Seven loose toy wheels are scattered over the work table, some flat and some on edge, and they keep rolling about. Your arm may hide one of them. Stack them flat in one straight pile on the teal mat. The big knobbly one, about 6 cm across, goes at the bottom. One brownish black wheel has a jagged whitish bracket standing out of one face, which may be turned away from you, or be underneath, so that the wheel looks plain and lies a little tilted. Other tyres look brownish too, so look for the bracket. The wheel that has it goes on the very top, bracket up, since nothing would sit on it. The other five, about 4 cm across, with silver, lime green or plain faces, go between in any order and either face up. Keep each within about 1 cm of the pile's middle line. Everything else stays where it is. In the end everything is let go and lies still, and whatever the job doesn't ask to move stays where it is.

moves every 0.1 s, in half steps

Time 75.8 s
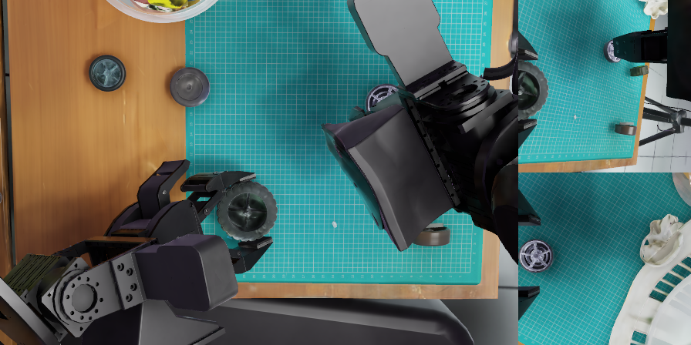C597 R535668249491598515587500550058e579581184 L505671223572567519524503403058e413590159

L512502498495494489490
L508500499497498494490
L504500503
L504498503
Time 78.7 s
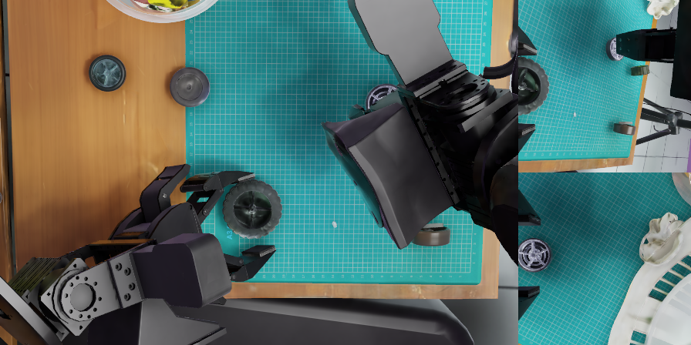C597 R535668250491598516587500550058e579581184 L506673222574565519525500403067e415591157

R503534492 L465450522499496506487
R499528494 L456472543497492510500
R495520493 L457488547497490510500
R495516495 L455492552498490512500
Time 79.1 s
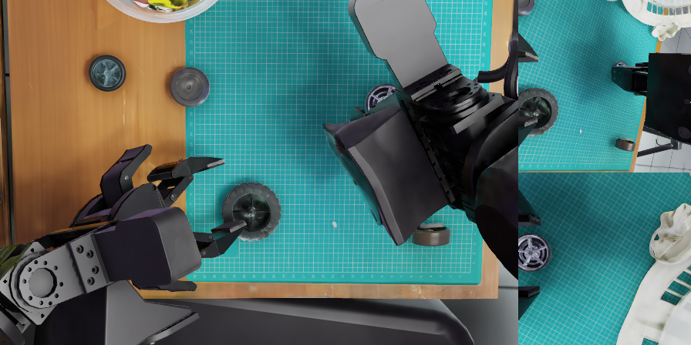C597 R536674249492598516587499550058e578581183 L498667227569569521530499405055e409588158

R496512497 L450496554496490514500
R496510497e501494508 L453494552496490512500
R496508497e503492508 L452496554496490512500
R502506500 L448500554496490514500
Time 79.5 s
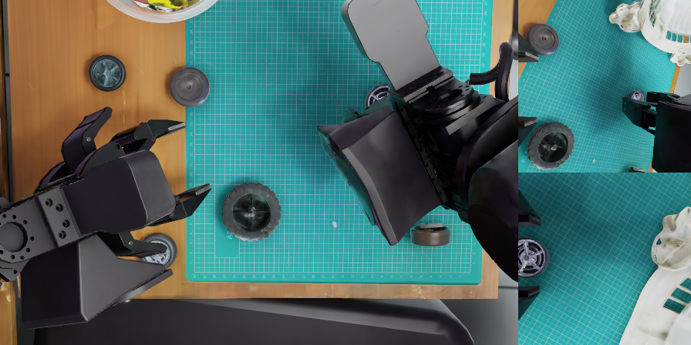C597 R535676248491598515587500550058e577581184 L489667235562575522536498407055e409586162

R504504501 L455498552498490512500
R500502500500500500468 L459496551497490510500
R498500500500500500468 L457500551496490512500
R498500500500500500477 L457498553496490512500
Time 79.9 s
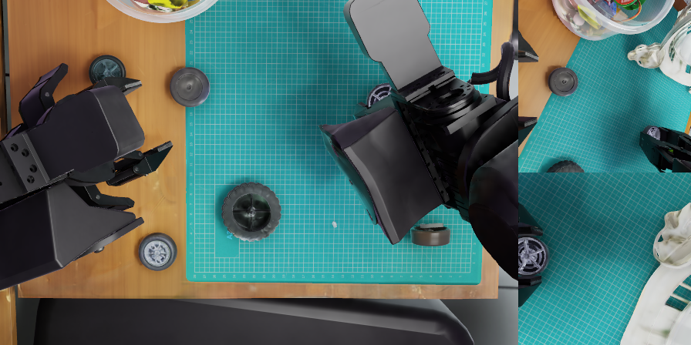C597 R536676248492598515587500550039e578580184 L479668246552582524543499410055e410584168

R498500500500500500488 L475496533499494506500
R498500500500500500488 L480496528499496504500
R498500500500500500488 L478498525499496506500
L478498527499496506500
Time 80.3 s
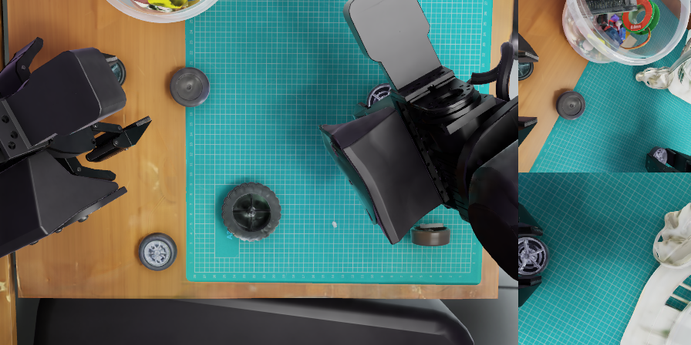C597 R536676248492598515587500550039e577580184 L474668251548584525546500411055e411583171

L485498520499496504500
L488498517497496504500
L490498517
L490496517499498504500
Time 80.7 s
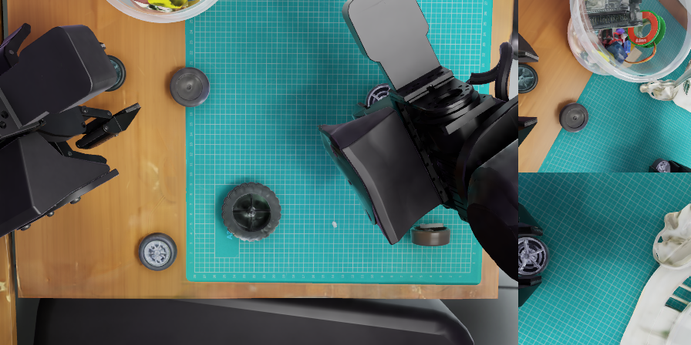C597 R536676248492598515587500550039e577580185 L472668253546585525548499412055e412583173

L488498515
Re505492507 L492498515499498504500
Re505492507 L494498511
R506500501 L499496508
